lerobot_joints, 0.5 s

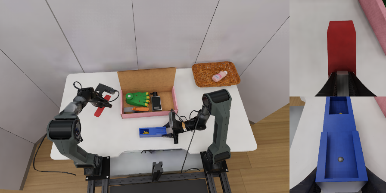R joints 13 122 -21 -70 -56 -8, 172 -79 29, 1 83 -56, 100 -1 0, 45. L joints -2 95 -53 -7 40 27, 329 275 124, 23 -9 -97, -42 -91 -2, 14. Camera -147 23 1051, 48 0 -88, -4 -100 -2
{"right_j1.pos": 12.7, "right_j2.pos": 121.8, "right_j3.pos": -21.0, "right_j4.pos": -70.0, "right_j5.pos": -56.2, "right_j6.pos": -8.3, "right_grip.pos": 45, "left_j1.pos": -2.1, "left_j2.pos": 95.3, "left_j3.pos": -53.4, "left_j4.pos": -6.9, "left_j5.pos": 40.1, "left_j6.pos": 27.3, "left_grip.pos": 14}

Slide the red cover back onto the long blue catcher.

{"right_j1.pos": 12.7, "right_j2.pos": 121.8, "right_j3.pos": -21.0, "right_j4.pos": -70.0, "right_j5.pos": -56.2, "right_j6.pos": -8.3, "right_grip.pos": 0, "left_j1.pos": -11.2, "left_j2.pos": 91.8, "left_j3.pos": -50.9, "left_j4.pos": -12.2, "left_j5.pos": 43.7, "left_j6.pos": 45.0, "left_grip.pos": 0}
